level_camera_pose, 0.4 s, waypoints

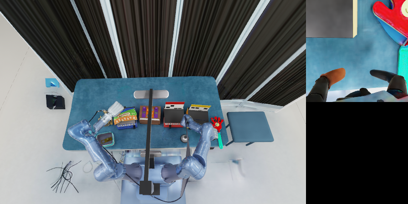R 425 1318 387, -3 100 9, 100 4 -8, 41, tips 2 98 117, -9 133 136, -13 79 74, -29 84 66, -47 88 59. L -268 1174 531, 18 97 18, 68 -25 69, 27, tips -2 101 113, 15 128 134, 23 76 91, 36 81 75, 55 88 71. Camera 1383, -2 89 46, 100 2 0
R606829347497600509600504492041t500500500i500500500m500500500r500500500l500500500 L433793383518597518568475569027t500500500i500500500m500500500r500500500l500500500

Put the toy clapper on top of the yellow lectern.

R634830344500600500600500506052t500499501i500502500 L433793383518597518568475569030
